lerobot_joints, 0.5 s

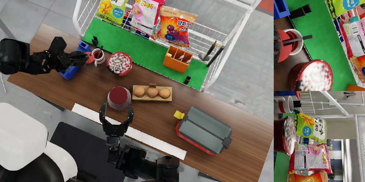R joints 138 -135 -59 -91 -23 -52 -74, 361 -113 121, 94 33 1, 33 -94 0, 92. L joints -60 60 -86 -116 86 23 27, 483 100 127, 59 -42 -69, -55 -84 5, 13. Camera 175 -279 1249, 22 9 -97, 39 -92 0
{"right_j1.pos": 137.7, "right_j2.pos": -135.0, "right_j3.pos": -59.0, "right_j4.pos": -91.4, "right_j5.pos": -22.9, "right_j6.pos": -51.7, "right_j7.pos": -74.1, "right_grip.pos": 100, "left_j1.pos": -60.4, "left_j2.pos": 59.9, "left_j3.pos": -85.5, "left_j4.pos": -116.2, "left_j5.pos": 85.5, "left_j6.pos": 23.3, "left_j7.pos": 26.7, "left_grip.pos": 15}

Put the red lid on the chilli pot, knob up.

{"right_j1.pos": 139.4, "right_j2.pos": -134.3, "right_j3.pos": -61.1, "right_j4.pos": -91.7, "right_j5.pos": -22.7, "right_j6.pos": -51.1, "right_j7.pos": -73.1, "right_grip.pos": 100, "left_j1.pos": -61.8, "left_j2.pos": 59.2, "left_j3.pos": -86.0, "left_j4.pos": -116.3, "left_j5.pos": 84.8, "left_j6.pos": 26.1, "left_j7.pos": 28.5, "left_grip.pos": 0}
